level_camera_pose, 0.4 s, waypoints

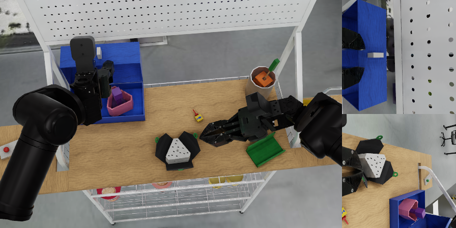R 93 927 375, -85 52 -7, -8 2 100, 0. L -191 827 552, -5 60 80, 100 0 6, 28. Camera 1100, 0 90 43, 100 0 0
R523732344415552493492502600000 L452707388495560580600500506028

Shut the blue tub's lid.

R523739347414550489489502599000 L450705393494558581600500508028
